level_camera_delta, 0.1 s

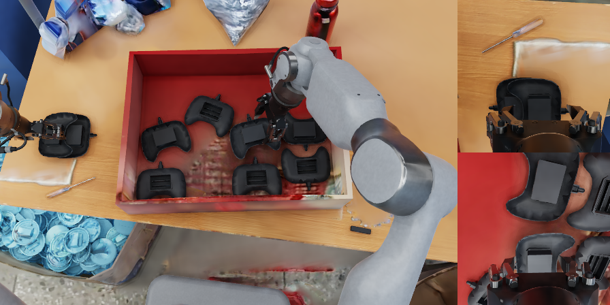R 78 1080 433, -27 96 -8, 25 -1 -97, 69. L -449 1086 414, 14 98 15, -99 14 3, 84. Camera 1135, 0 94 33, 100 0 0

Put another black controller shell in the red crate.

R499518501501500500479 L502516502500499499496
